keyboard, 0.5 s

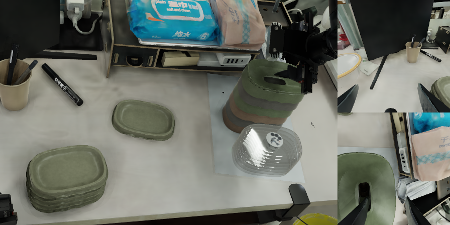R 374 590 662, -30 85 42, 3 -43 90, 50. L -195 629 319, -29 13 95, 96 4 29, 88. Camera 772, 17 76 62, 98 -21 0

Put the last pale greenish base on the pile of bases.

R> a52 r17 s18 k6 e1 j4 z12
